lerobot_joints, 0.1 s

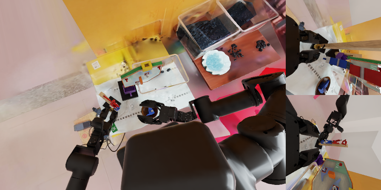R joints 148 -113 -84 -130 -29 -12 -28, 268 -16 170, 60 75 -27, 79 -61 4, 49. L joints 16 49 -25 -118 30 19 0, 367 136 48, 65 -51 -56, -62 -79 0, 24. Camera 158 26 900, 24 -13 -96, -45 -89 1
{"right_j1.pos": 148.4, "right_j2.pos": -112.6, "right_j3.pos": -83.6, "right_j4.pos": -130.0, "right_j5.pos": -28.9, "right_j6.pos": -12.3, "right_j7.pos": -28.1, "right_grip.pos": 59, "left_j1.pos": 16.3, "left_j2.pos": 49.2, "left_j3.pos": -24.7, "left_j4.pos": -118.5, "left_j5.pos": 30.4, "left_j6.pos": 18.6, "left_j7.pos": -0.2, "left_grip.pos": 29}

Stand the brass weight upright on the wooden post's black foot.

{"right_j1.pos": 148.4, "right_j2.pos": -112.6, "right_j3.pos": -83.6, "right_j4.pos": -130.0, "right_j5.pos": -28.9, "right_j6.pos": -12.3, "right_j7.pos": -28.1, "right_grip.pos": 59, "left_j1.pos": 15.8, "left_j2.pos": 48.3, "left_j3.pos": -25.4, "left_j4.pos": -116.6, "left_j5.pos": 29.5, "left_j6.pos": 17.4, "left_j7.pos": -0.9, "left_grip.pos": 0}
